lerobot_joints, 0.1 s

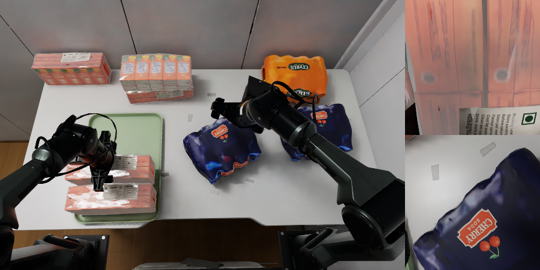R joints 31 96 -72 -3 47 49, 347 -107 199, 38 21 -90, -20 -93 -30, 100. L joints -15 84 -44 -1 53 -105, 224 245 120, 0 -1 -100, 100 1 0, 69. Camera 2 -2 862, 40 -3 -92, -1 -100 2
{"right_j1.pos": 30.8, "right_j2.pos": 95.8, "right_j3.pos": -71.7, "right_j4.pos": -3.4, "right_j5.pos": 47.5, "right_j6.pos": 48.6, "right_grip.pos": 100, "left_j1.pos": -14.9, "left_j2.pos": 84.0, "left_j3.pos": -44.2, "left_j4.pos": -1.0, "left_j5.pos": 53.4, "left_j6.pos": -105.1, "left_grip.pos": 69}

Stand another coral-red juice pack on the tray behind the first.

{"right_j1.pos": 30.8, "right_j2.pos": 95.8, "right_j3.pos": -71.7, "right_j4.pos": -3.4, "right_j5.pos": 47.5, "right_j6.pos": 48.6, "right_grip.pos": 100, "left_j1.pos": -15.0, "left_j2.pos": 84.8, "left_j3.pos": -43.6, "left_j4.pos": -1.6, "left_j5.pos": 52.1, "left_j6.pos": -105.1, "left_grip.pos": 28}
